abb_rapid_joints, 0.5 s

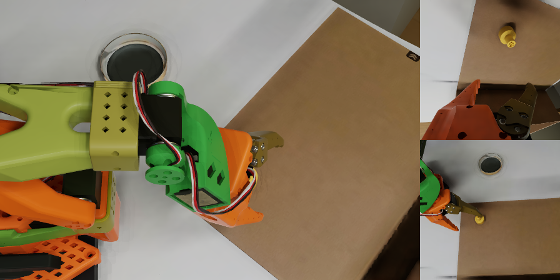R joints 3 -48 53 57 68, 174 -5 80, 45 -3 -89, 42 89 18, 58. Camera 119 -178 536, 3 45 -89, 100 -8 -1
MoveAbsJ [3.3,-47.8,53.5,57.1,67.9], vmax, fine, tool0;
g_MoveTo 58.1;

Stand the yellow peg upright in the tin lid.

MoveAbsJ [-8.5,-32.7,45.3,60.2,89.5], vmax, fine, tool0;
g_MoveTo 38.8;
